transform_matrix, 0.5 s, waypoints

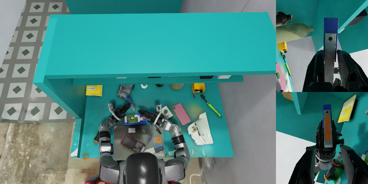R 319 -9 171, 50 86 -4, 32 -23 -92, 33. L 366 54 169, 60 -71 37, -31 22 93, 18. Camera 9 27 1188, 39 -2 -92, -3 -100 1
right matrix: 0.804 0.319 0.502 0.319 -0.448 -0.231 0.864 -0.009 0.391 -0.919 -0.043 0.171; gripper: 0.033
left matrix: 0.737 -0.308 0.601 0.366 0.670 0.222 -0.708 0.054 0.085 0.925 0.370 0.169; gripper: 0.018

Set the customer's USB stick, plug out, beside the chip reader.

right matrix: 0.796 0.325 0.511 0.329 -0.441 -0.268 0.857 0.011 0.415 -0.907 -0.070 0.169
left matrix: 0.738 -0.314 0.598 0.367 0.670 0.232 -0.705 0.053 0.082 0.921 0.382 0.173; gripper: 0.004
